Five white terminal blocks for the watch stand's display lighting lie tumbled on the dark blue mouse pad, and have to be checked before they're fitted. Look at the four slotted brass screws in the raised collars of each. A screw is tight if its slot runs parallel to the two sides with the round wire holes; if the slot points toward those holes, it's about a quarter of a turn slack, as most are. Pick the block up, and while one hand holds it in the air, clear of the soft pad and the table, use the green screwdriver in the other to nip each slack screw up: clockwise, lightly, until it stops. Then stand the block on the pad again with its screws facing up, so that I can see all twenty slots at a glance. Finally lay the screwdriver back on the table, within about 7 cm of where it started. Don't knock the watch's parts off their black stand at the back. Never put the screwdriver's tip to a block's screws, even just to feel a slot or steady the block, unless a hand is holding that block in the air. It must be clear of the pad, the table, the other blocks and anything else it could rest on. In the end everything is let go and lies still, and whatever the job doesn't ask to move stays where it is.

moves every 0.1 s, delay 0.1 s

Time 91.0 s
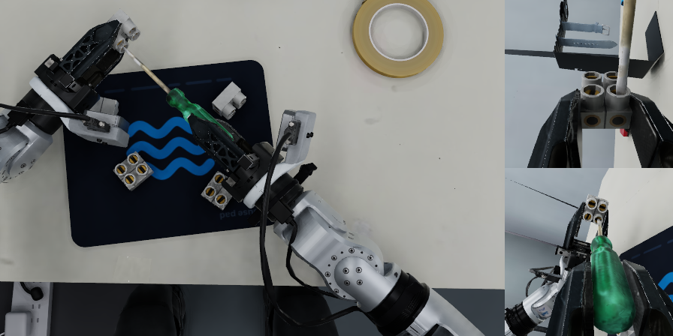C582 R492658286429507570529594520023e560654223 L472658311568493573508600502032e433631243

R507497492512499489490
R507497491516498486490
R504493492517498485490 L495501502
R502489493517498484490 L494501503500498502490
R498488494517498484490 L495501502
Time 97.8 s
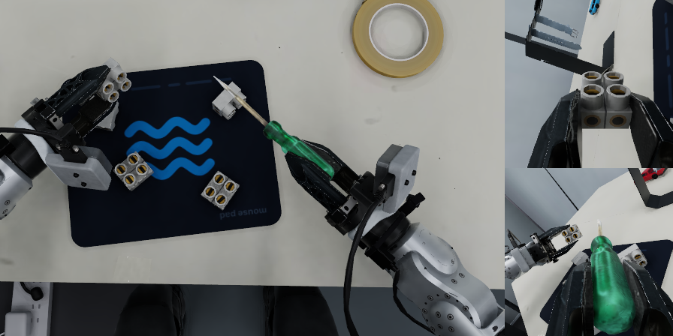C582 R518655277427506569557560556023e578636210 L469662295569517570520589459032e425623233

L499508471477502491490
L499508470477501492490
L499508471476501492490
L498508471476501492490
L498509470476502492490
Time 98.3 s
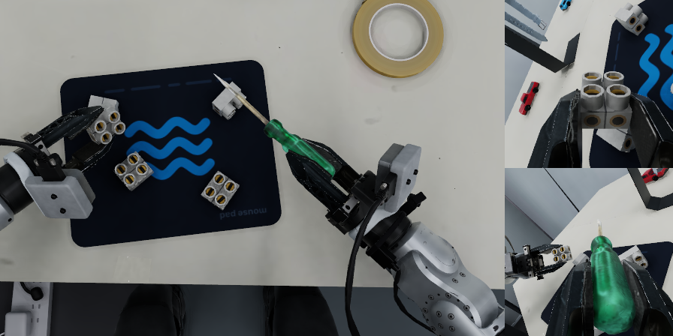C582 R518654277428505569557561555023e578636210 L467665284572532561528567432032e422617228

L497509470477502492490
L497508470477501492490
L497508470476501492490
L497508469476501493490
L497511471477501493490
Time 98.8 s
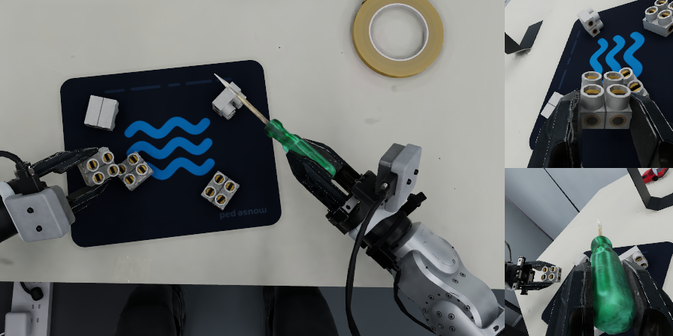C582 R518654277428505569557561555023e578636210 L465668273576542549532540414032e421614225

L497513473478500493490
L498510482485500495490
L498511486487500496490
L498513487488501497490
L498514488488501497490
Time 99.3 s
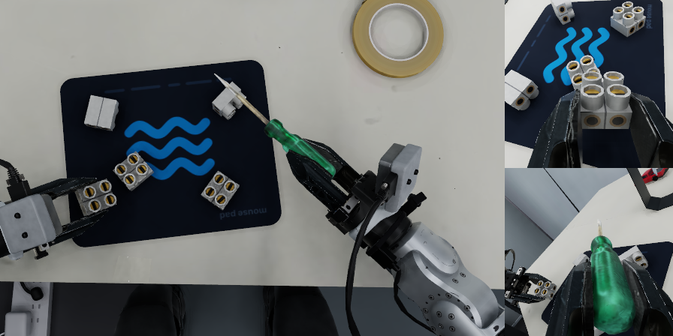C582 R518654277428505569557561555023e578636210 L464672265580546538534515407032e421614224

L498514490491500498490
L498514492492500498490e500510497
L499513492493500499490
L499509496495500499490
L500507500
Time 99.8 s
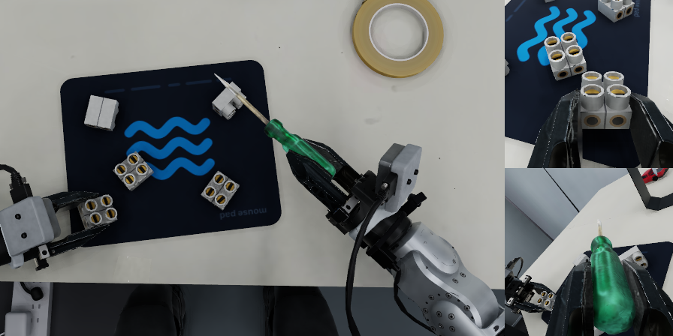C582 R518654277428505569557561555023e578636210 L464677262582548532535503406032e421618224

L500510497496501499490
L500508496497501500490
L499505496
L500503496
L500503496
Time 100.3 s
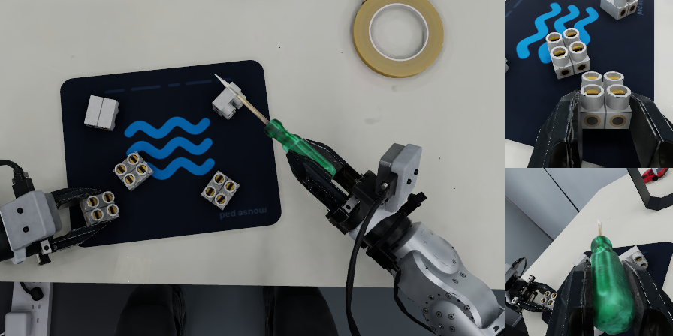C582 R518654277428505569557561555023e578636210 L464678262582547531535501406032e422619224

L500503496
L500503496
L500503496
L500503496
L500503496
L500503497
L500502497
L500502497
L500502497
L500502498
L500502498
L499502498
L500502498
L500501499
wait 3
L500501499499500500521
L500501499500500500521
L500499501501500499516
L501492510505498498500
L501493509504498498500
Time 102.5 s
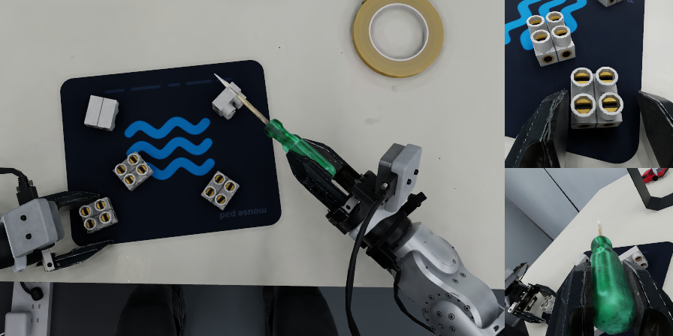C582 R518654277428505569557561555023e578636210 L464681259582550527533497406051e422620224

L500494507502498499500
L500496504
L497493501501498500500
L492491499
L494485497500494500500
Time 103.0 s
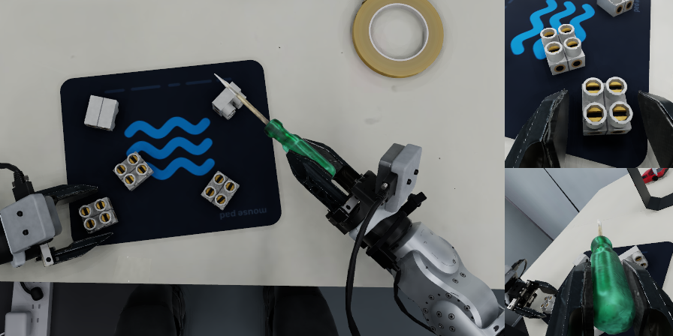C582 R518654277428505569557561555023e578636210 L463678261582548531536500407051e421617223

L498483495500491499500
L510483495500486498500
L519485494499483498500
L532492494499483498500
L539498495499483499500
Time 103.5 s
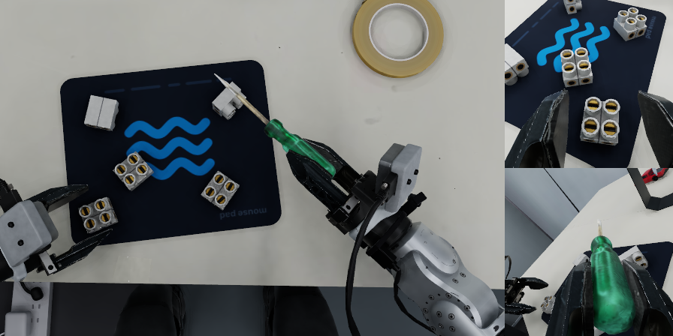C582 R518654277428505569557561555023e578636210 L465671262575546548554501416051e421611220

L537502495499487499500
L537503494499487500500
L535503495499487500500
L534502495499489500500
L522502495499493500500
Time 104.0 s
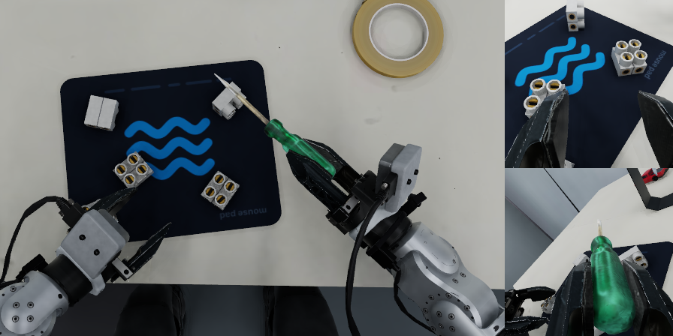C582 R518654277428505569557561555023e578636210 L481671262561545565572500431051e421617222

L518501496500494500500
L518499498501495500500
L519499496500496500500
L515499497501497500500
L513498497501497499500
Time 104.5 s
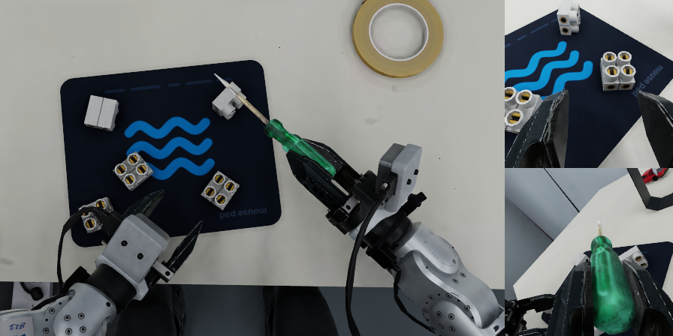C582 R518654277428505569557561555023e578636210 L489672262553546571580501440051e423627225

L511498497
L511497497500499499500
L511497497500498499500
L512497496
L510497497500499499500
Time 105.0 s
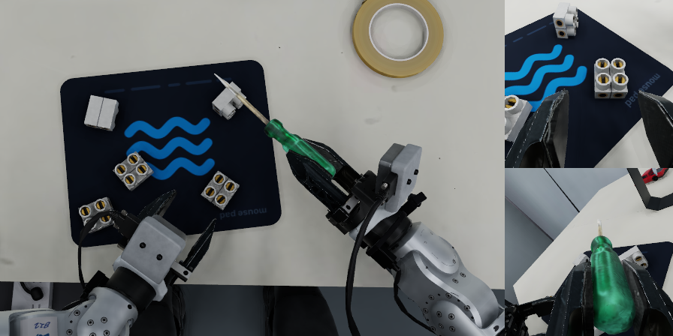C582 R518654277428505569557561555023e578636210 L492672262549546574583501444051e425632227

L507497497
L506497497
L505496497
L505496496
L505496496
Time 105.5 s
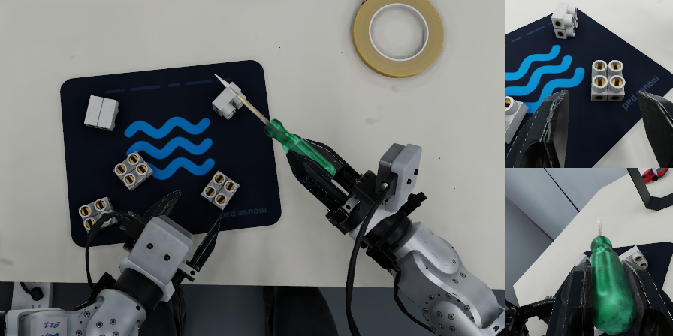C582 R518654277428505569557561555023e578636210 L492672263548546575583502445051e426633227

L505497496
L504498497
L503498498
L502499498
hold
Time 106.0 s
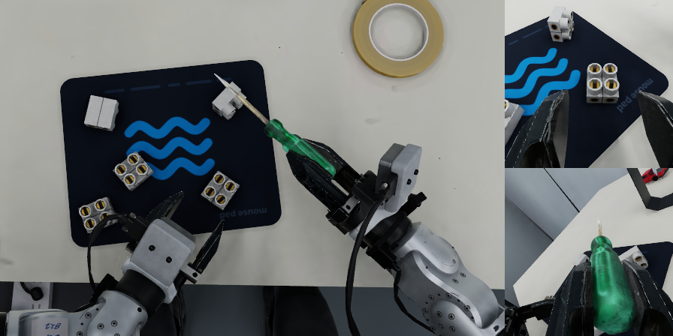C582 R518654277428505569557561555023e578636210 L494671262550545574583501444051e427634227

hold
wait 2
L504508505
L508514509500502500500
L506514510
L503512510
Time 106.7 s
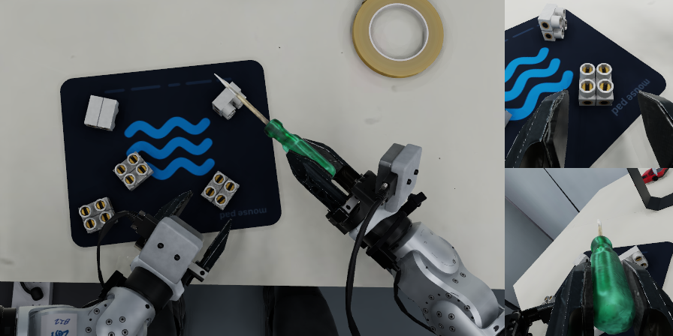C582 R518654277428505569557561555023e578636210 L496674263551545573582501443051e428636228

L504510510
L504509510
L503508509
L502506508
L502505508
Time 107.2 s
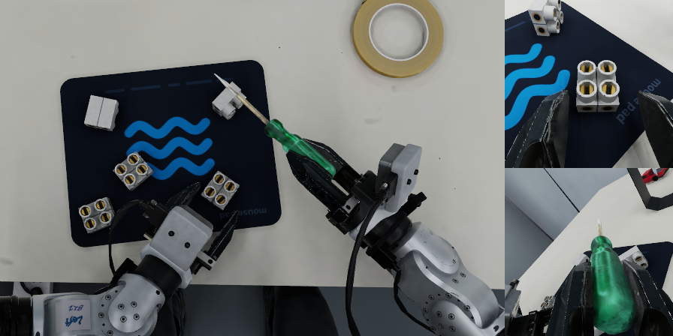C582 R518654277428505569557561555023e578636210 L498679266551545573581501442051e431639230

L501504508
L502505508
L502504508
L501502506
L499500505
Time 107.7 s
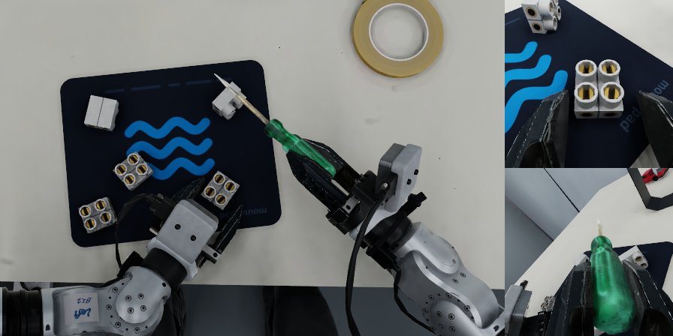C582 R518654277428505569557561555023e578636210 L499681267551546573581501442051e432641230

L499499504
L500499504
L499499504
L499499503
hold
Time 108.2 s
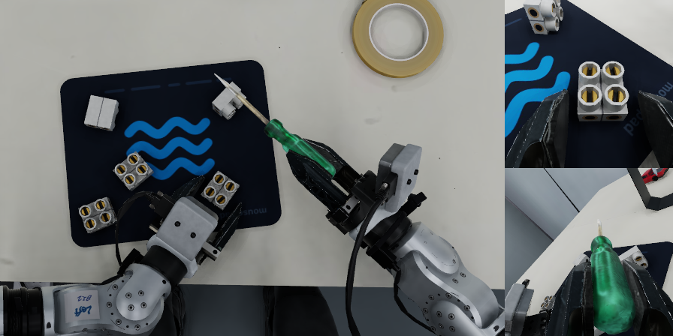C582 R518654277428505569557561555023e578636210 L499681268551545573582501442051e432641231

hold
hold
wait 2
L500500500500500500460
L500500500500500500460
L500500500500500500464
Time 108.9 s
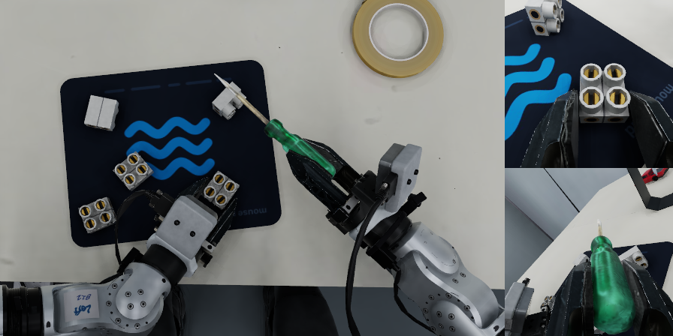C582 R518654277428505569557561555023e578636210 L499681268551545573582501443032e432641231

L500500500500500500469
L500500500500500500469
L500500500500500500469
L500495500501500501490
L500491500503500503490
L499485501506500506490
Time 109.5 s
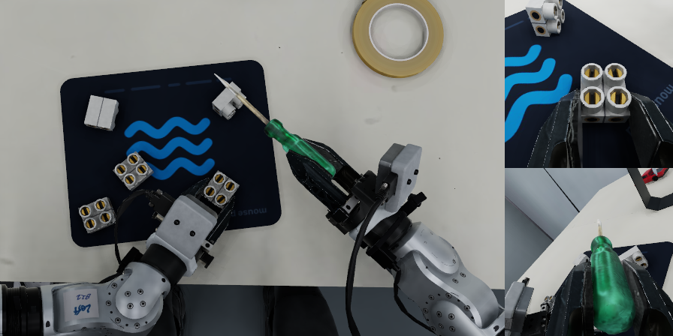C582 R518654277428505569557561555023e578636210 L499680268551545574582502442032e432640231

L498482503508501508490
L495480508511501512490
L493479511513501514490
L489482515515501516490
L486486519515501517490
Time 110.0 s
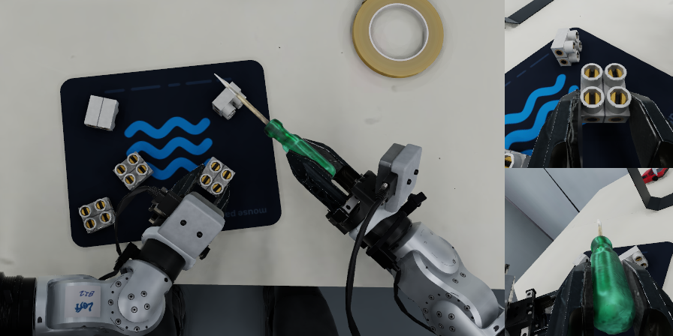C582 R518654277428505569557561555023e578636210 L497672272545541579579523443032e431637235

L485489523516501517490
L484490525517501517490
L483491526517500518490
L483491526517500518490
L483492525517500518490
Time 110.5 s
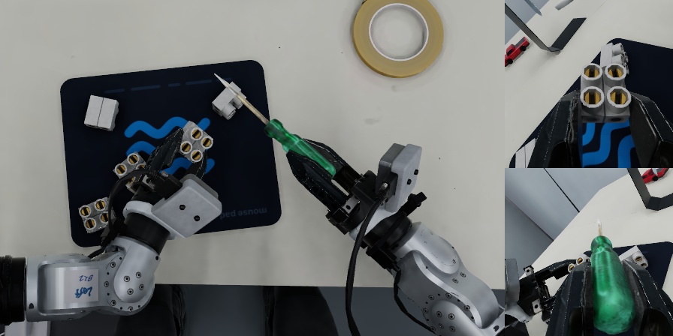C582 R518654277428505569557561555023e578636210 L489667283536532588566557452032e431632239

L482491526518500518490
L482491527518501518490
L482490527517501518490
L482490527517501519490
L483490527518501519490
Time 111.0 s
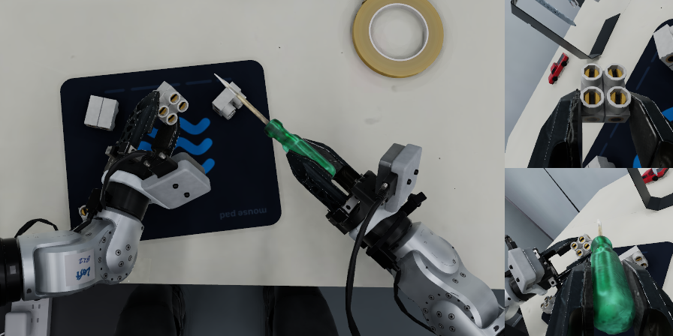C582 R518654277428505569557561555023e578636210 L482664294531519593547582468032e431629241

L482490527518500519490e501499502
L482489528518500518490
R493502502 L484487528518500517490
R487503504 L485487527518501517490
R475505509500500499490 L488489522515501514490
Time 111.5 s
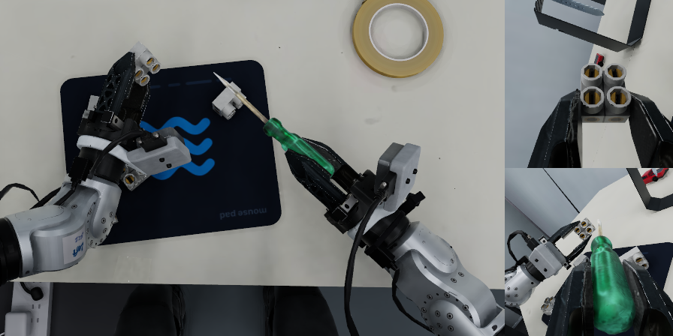C582 R516654278428504569556561555023e577638211 L474660305529505596522597488032e431627242

R472508511500500497490 L491491517512501511490
R473509509501499497490 L494492513509501508490
R478510508501499496490 L496493510507501505490
R482508508501499496490 L497494508505500503490
R485506507502500496490 L499494506504500502490
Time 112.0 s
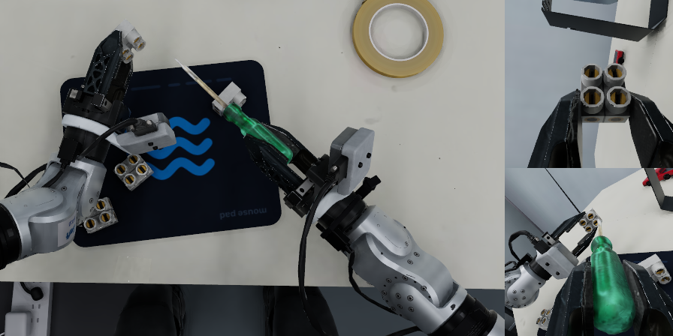C582 R506656283428505569558559557023e572646217 L471659309530499595511599498032e432627243

R487505505502500497490 L499493505504500502490
R489504504501499497490 L499493505504500502490
R490502504501499498490 L499494505504500502490
R493502503 L499494505503500501490
R493501503502500498490 L500494504503500501490
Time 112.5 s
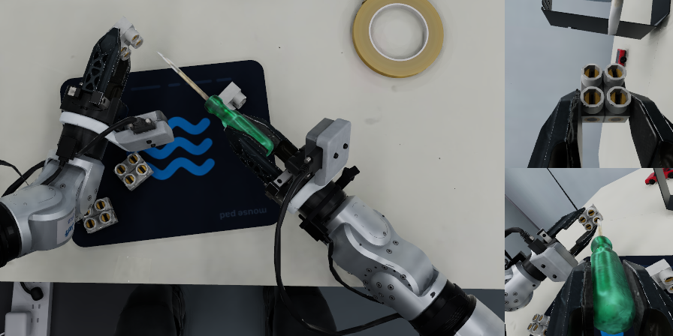C582 R502657285428506569559556558023e568648220 L471659310530498595509600499032e432627244

R493501504503499497490 L500494504
R492500505503499497490 L500494504503500501490
R494501504 L500495503
R496500501518498482490 L500496502
R497500500534497466490 L500498501
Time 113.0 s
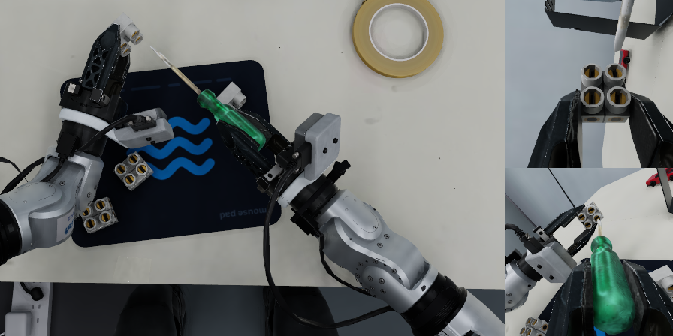C582 R500658286428506569562550560023e567649222 L471658310530497595508600501032e432627244

R497498500546496455490
R497498500549496453490
R498498500550496453490
R498499499549495453490
R498499499532497469490
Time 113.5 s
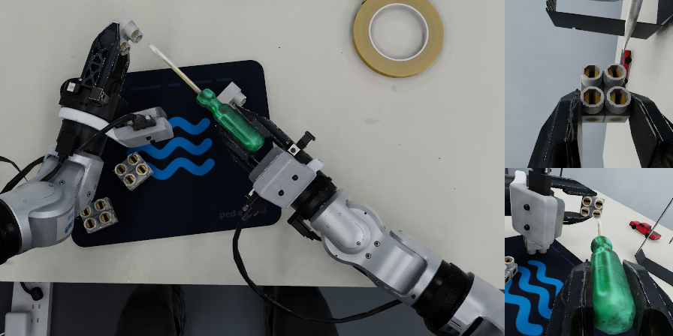C582 R500658286428508569558452566023e570645227 L471658310530496595508600501032e433627244

R497497499516499486490
R498497500505500497490
R498497501
R498496501
R499496502
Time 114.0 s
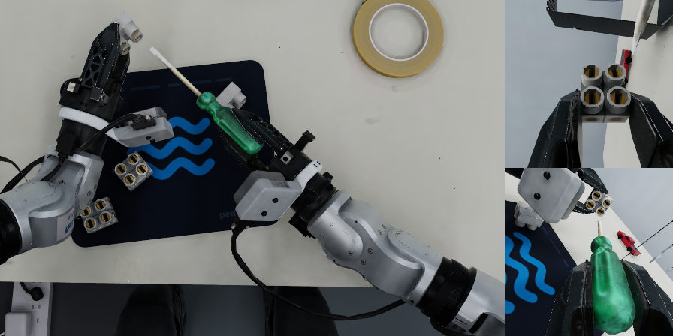C582 R500658286428508569550437560023e571643228 L471658311530496595508600502032e433627244

R499497501
R499498501
hold
hold
hold
